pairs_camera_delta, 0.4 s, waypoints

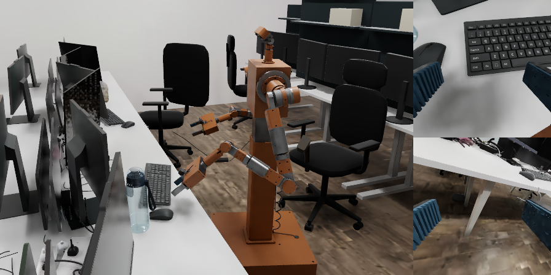R -88 -52 2498, -93 35 8, -17 -62 77, 88. L -134 221 1686, -74 62 26, 4 -34 94, 88. Base. Camera 867, 0 -94 -34

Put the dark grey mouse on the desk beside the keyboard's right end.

R: rotation rx=-0.1 ry=+0.0 rz=+0.0 | L: position x=-14 y=+46 z=-110 rotation rx=-1.6 ry=+11.1 rz=-20.7 | base forward=+0 left=+0 turn_left=+0.0
